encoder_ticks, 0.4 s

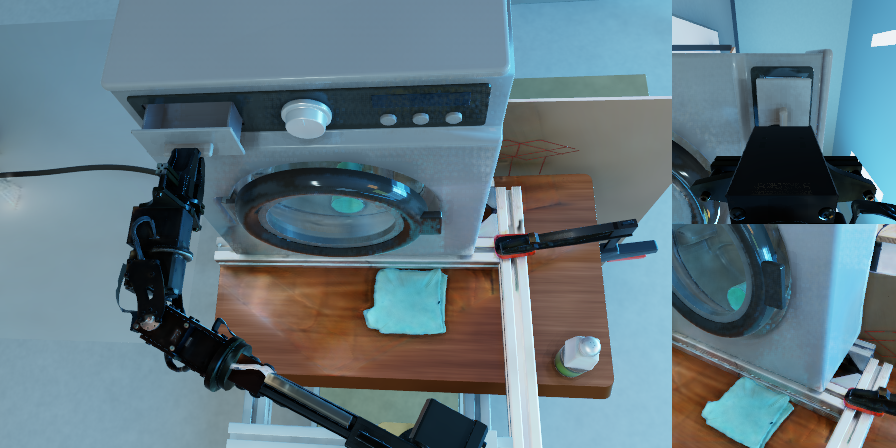R joints 65 -11 9 -91 64 0, 265 234 432, 100 0 2, -2 0 100, 7. Camera -5 -1 938, 37 15 -92, 6 -99 -14
2789,1926,2145,1018,2778,2046,7

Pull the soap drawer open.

2867,1900,2176,1015,2857,2049,0
